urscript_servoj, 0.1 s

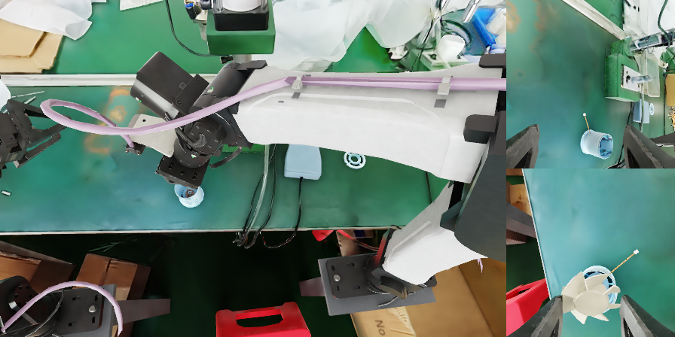R joints 56 100 74 -37 -11 -12, 211 55 135, 9 48 -88, 94 -32 -8, 38. L joints 10 62 42 -33 44 -17, 282 243 189, 55 -60 -58, -3 -71 70, 56. Camera -9 -54 580, 42 -6 -90, -11 -99 2
servoj([0.9708, 1.7411, 1.2937, -0.6542, -0.1987, -0.2064]) # right
rq_move(148) # right
servoj([0.1810, 1.0862, 0.7394, -0.5807, 0.7610, -0.2989]) # left
rq_move(96) # left

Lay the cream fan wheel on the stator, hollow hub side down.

servoj([1.0153, 1.9982, 1.5800, -1.0618, -0.0352, -0.0697]) # right
rq_move(158) # right
servoj([0.2668, 1.3080, 0.9997, -0.9359, 0.5472, 0.0827]) # left
rq_move(95) # left
